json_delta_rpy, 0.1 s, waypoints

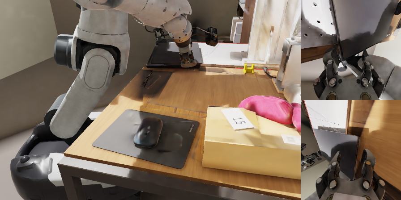R 302 -159 53, 35 53 -77, -11 -80 -59, 64. L 220 159 52, 12 -62 -78, -20 -78 59, 68. Camera 96 -1024 325, 4 89 -46, 100 -6 -4

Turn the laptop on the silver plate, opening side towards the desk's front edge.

{"right": {"position": {"x": 4.6, "y": 14.6, "z": -6.8}, "rotation": {"roll": 0.4, "pitch": -0.3, "yaw": 0.4}, "grip": 0.54}, "left": {"position": {"x": -0.9, "y": 0.7, "z": -0.6}, "rotation": {"roll": 0.2, "pitch": 0.1, "yaw": 0.3}, "grip": 0.55}}
